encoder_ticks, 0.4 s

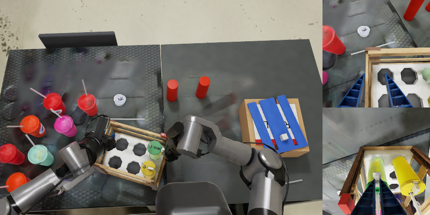R joints -60 -34 47 -106 -62 92 90, 350 10 175, 8 26 -96, -95 31 1, 7. L joints -29 81 -42 -125 -138 -45 -136, 424 247 176, 61 -21 -76, -32 -95 0, 37. Camera 67 30 1308, 38 -1 -92, -3 -100 -1
1370,1658,2582,837,1341,3097,3072,7,1716,2967,1572,627,482,1541,498,37

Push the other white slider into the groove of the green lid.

1353,1648,2606,848,1324,3068,3073,0,1716,2967,1572,627,482,1541,498,36
